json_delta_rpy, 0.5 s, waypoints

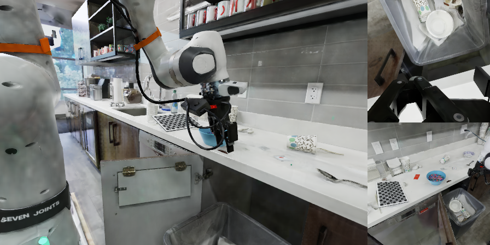R 486 -88 91, 23 -10 -97, 39 92 0, 64. Camera 14 -430 290, 63 74 -21, 77 -64 3

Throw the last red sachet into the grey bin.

{"arm": {"position": {"x": -0.2, "y": 0.7, "z": -0.8}, "rotation": {"roll": 0.1, "pitch": 0.1, "yaw": -0.1}}}
